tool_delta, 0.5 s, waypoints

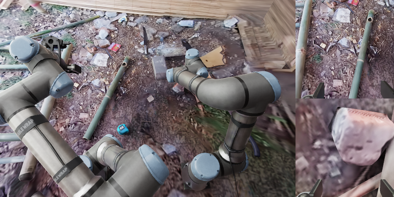R 301 985 772, 13 99 -4, 43 -2 90, 88. L -358 601 560, -3 86 51, 100 3 0, 87. Camera 1070, 1 82 57, 100 -1 0

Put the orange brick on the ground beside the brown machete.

R499495553508509503499
